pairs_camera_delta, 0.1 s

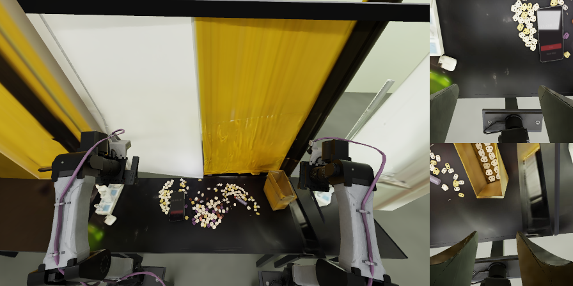R 356 170 640, 6 25 97, 99 12 -9, 42. L -351 144 634, 1 23 97, 100 5 -2, 87. Camera 881, 1 -69 -72

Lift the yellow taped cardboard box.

R: position x=-2 y=+6 z=+4 rotation rx=+1.4 ry=+9.1 rz=+10.7 grip=-7
